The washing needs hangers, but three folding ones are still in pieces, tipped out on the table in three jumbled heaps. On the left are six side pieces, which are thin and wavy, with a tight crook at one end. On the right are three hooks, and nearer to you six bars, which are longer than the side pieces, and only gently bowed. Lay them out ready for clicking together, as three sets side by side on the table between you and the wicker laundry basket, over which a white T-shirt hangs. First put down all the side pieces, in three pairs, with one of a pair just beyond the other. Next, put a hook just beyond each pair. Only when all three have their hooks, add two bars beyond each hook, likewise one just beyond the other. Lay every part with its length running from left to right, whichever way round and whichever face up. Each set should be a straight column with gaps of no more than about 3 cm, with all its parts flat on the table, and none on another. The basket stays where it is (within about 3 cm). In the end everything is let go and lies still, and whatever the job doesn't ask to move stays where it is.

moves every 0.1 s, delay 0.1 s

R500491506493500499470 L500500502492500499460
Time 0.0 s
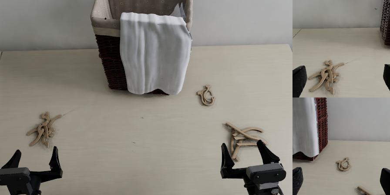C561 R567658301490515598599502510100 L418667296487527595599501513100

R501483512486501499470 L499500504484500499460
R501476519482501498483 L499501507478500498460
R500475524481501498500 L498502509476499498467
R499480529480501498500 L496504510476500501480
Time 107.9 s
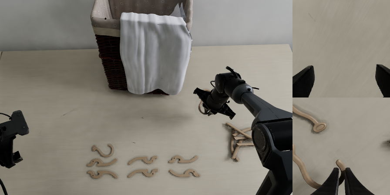C561 R558700344501600500577499436007 L392685302497600503556505417079

R470504468501476500493
R468504469501476500493
R467505470501476500493
R465505472501476500493
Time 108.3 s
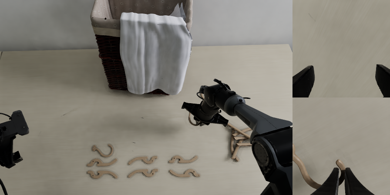C561 R548700333501600501591499459007 L392685302497600503556505417079

R464505474501476500493
R462504477501476500493
R461504478501476500493
R461504480501476500493
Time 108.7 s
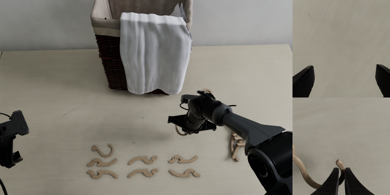C561 R534701323500600502599500488007 L392685302497600503556505417079

R460504481501476500493
R459505484500477500493
R457505487500477500493
R457507489500478499493
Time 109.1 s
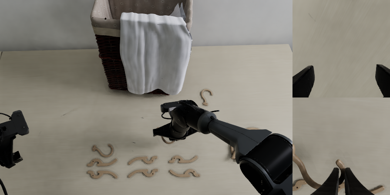C561 R522701318499600502599500512007 L392685302497600503556505417079

R459509490500479499493
R472508492499486499493
R479512495499488499493
R482515496499490499493
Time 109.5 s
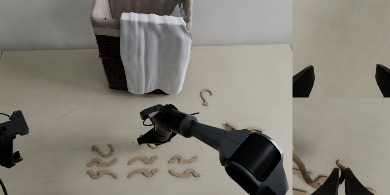C561 R509702315498600503594501534007 L392685302497600503556505417079

R482517497500491499493
R485515497500493499493
R491515498500496499493
R495515501
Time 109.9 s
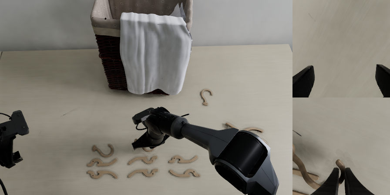C561 R506706313500600501591500540007 L392685302497600503556505417079

R497515502
R497514502
R498514502
R499513501
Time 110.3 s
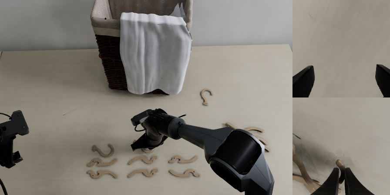C561 R505709313500600501591500541007 L392685302497600503556505417079

R499512500
R500512500
R501510499
R501509499
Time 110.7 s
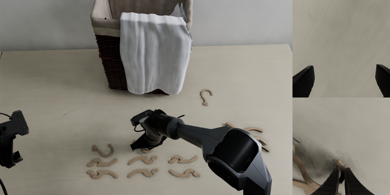C561 R504711314499600501591500541007 L392685302497600503556505417079

R501508499
R501508498
R502507499500499500514
R502506499500499500508
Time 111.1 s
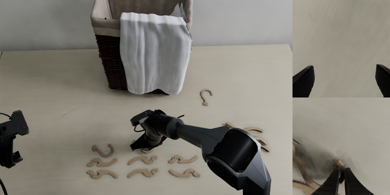C561 R504711314499600502591500541009 L392685302497600503556505417079

R502505498500499500505
R502504499
R501503499
R501502500
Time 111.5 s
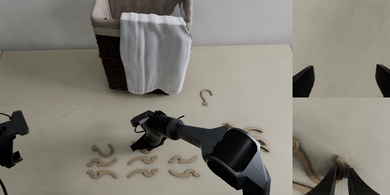C561 R504712314499600502591500542015 L392685302497600503556505417079

R501502499
R501502499
R501502500
hold
hold
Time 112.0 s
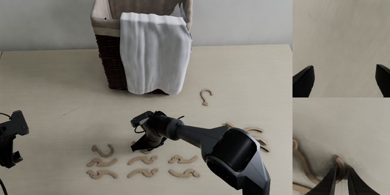C561 R504712314499600502591500542015 L392685302497600503556505417079

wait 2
R502485500
R504471499
R515465499
R526466499500501499500
R537475501500502499519
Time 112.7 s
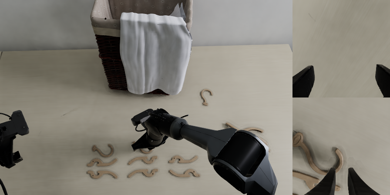C561 R506706313498600503590501543015 L392685302497600503556505417079

R544483502500502499519
R546488504500502499510
R545490506
R544493510
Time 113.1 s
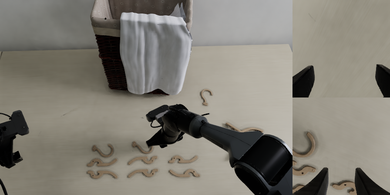C561 R521700315499600502592500540033 L392685302497600503556505417079

R543494513
R541495517501501500500
R539496520
R537496523502502500500
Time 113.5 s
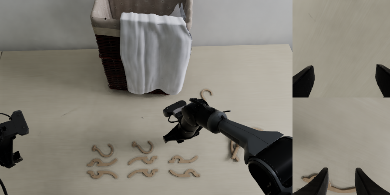C561 R533699319500600501592499540033 L392685302497600503556505417079

R536496526
R533496530
R530496534502501501500
R528496536
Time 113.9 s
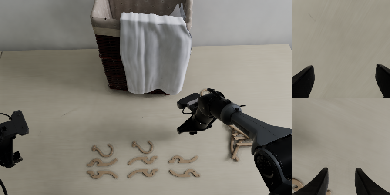C561 R546699328500600503592499538033 L392685302497600503556505417079

R526496537501502500500
R523496538
R520496539
R518496540
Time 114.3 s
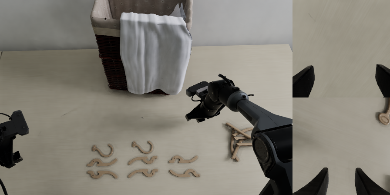C561 R553699341500600505593499537033 L392685302497600503556505417079

R517496540500502500500
R514496538
R511496533
R508496527
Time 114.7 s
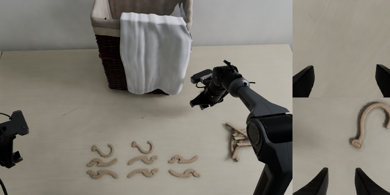C561 R557700353500600505593498536033 L392685302497600503556505417079

R505496516
R504495513
R503495513
R503495514
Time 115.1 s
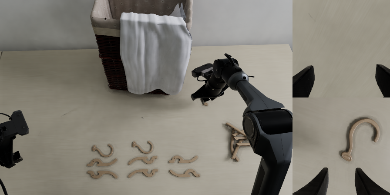C561 R559700359500600505593498536033 L392685302497600503556505417079

R503495512
R503496510
R503496509
R503495509
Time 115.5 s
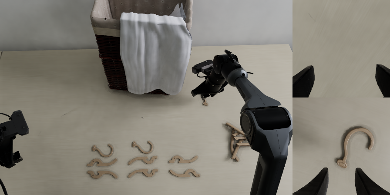C561 R560700363500600505593498536033 L392685302497600503556505417079

R503495509
R502495507
R501495504
R501495502
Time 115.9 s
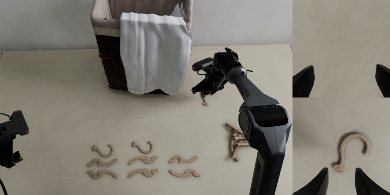C561 R560700365500600504593498536033 L392685302497600503556505417079

R501495501
R501495501
R501496501
R501496501
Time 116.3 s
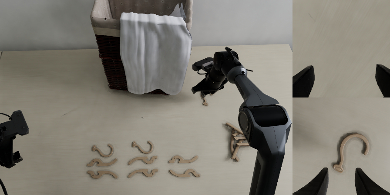C561 R560700365500600504593498536033 L392685302497600503556505417079

R500497500
hold
hold
hold
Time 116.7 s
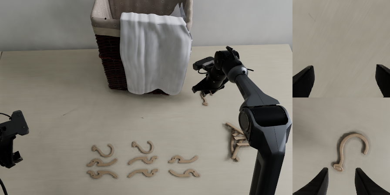C561 R560699365500600504594499535033 L392685302497600503556505417079

hold
R501512500499501500485
R501524500497501500485
R501535501498501500492
R501541501
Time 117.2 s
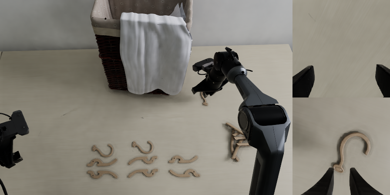C561 R560702365500600502594500535019 L392685302497600503556505417079

R500533502
R500524501
R500515500
R500510500
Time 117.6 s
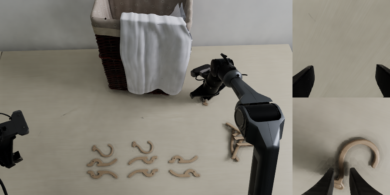C561 R560711365500600502594500535019 L392685302497600503556505417079

R500508500
R500507499
R500506499
R500505499
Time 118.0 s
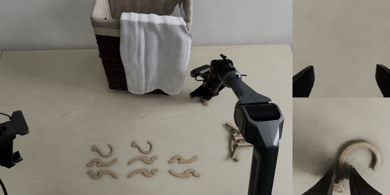C561 R560712365500600502594500535019 L392685302497600503556505417079

R500505499499501500488
R500504499499501500488
R500503499
hold
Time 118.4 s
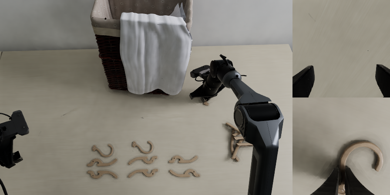C561 R560713365500600502594500535007 L392685302497600503556505417079

R500501499500500500493
R500501499500500500493
R500488499500500500494
R500475499
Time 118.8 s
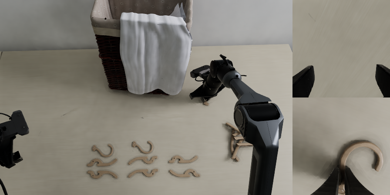C561 R560713365500600502594500535007 L392685302497600503556505417079

R500464498
R500455500502500500494
R500463502503500500494
R500475502
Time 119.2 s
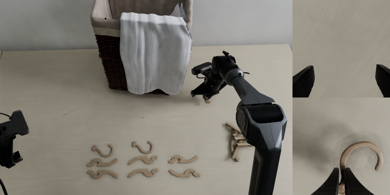C561 R560705365500600501594500535007 L392685302497600503556505417079

R500486502
R500490501
R500490501
R500490502
R500491502
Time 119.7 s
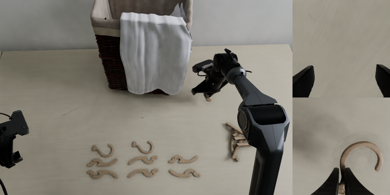C561 R560703365500600502594500535007 L392685302497600503556505417079

R500493502
R500496501
hold
hold
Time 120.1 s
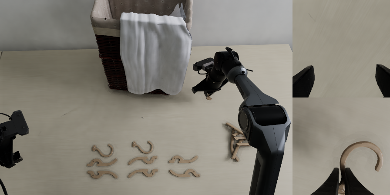C561 R560701365500600503594499535007 L392685302497600503556505417079

hold
R497501486500506500494
R494502472500512501494
R490504462500517501494
R487505461500519501494
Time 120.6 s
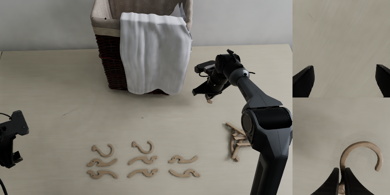C561 R560700360500600502596500527007 L392685302497600503556505417079

R482506462501520501494
R480506463501521501494
R478506464501522501494
R477506465500522501494
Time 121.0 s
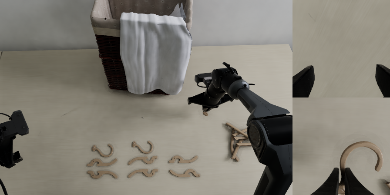C561 R555700347500600502600500504007 L392685302497600503556505417079

R475505466500523501494
R473505467500523501494
R472506467500523501494
R472506468500523501494
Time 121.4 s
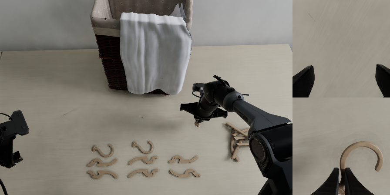C561 R546700335500600501597501475007 L392685302497600503556505417079

R472506467500524501494
R472506467500524500494
R473508467500524500494
R475510468499522500494
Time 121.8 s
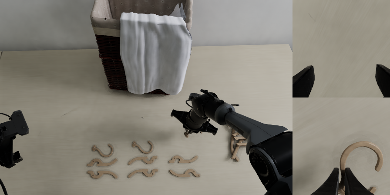C561 R538701325500600501588501453007 L392685302497600503556505417079

R484509478500515500494
R488513482500512500494
R490516484500510500494
R492518484500509500494
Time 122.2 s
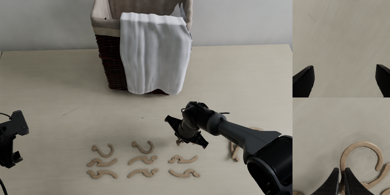C561 R531703318499600501577501436007 L392685302497600503556505417079

R494516487500506499494
R498517491499503499494
R501517494
R502518496
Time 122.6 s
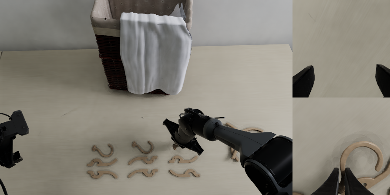C561 R529706316499600502572502431007 L392685302497600503556505417079

R502517496
R502517496
R503515495
R503514495
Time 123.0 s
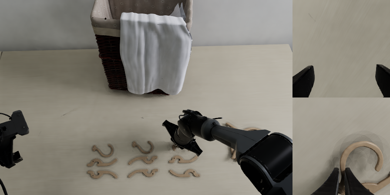C561 R529709316499600502572502431007 L392685302497600503556505417079

R503513495
R503511496
R503509495
R503508495
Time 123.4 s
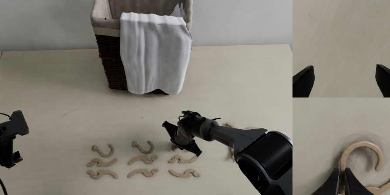C561 R529711316499600502572502431007 L392685302497600503556505417079

R503508495
R503508495499499498514
R503506496499499498507
R502503498
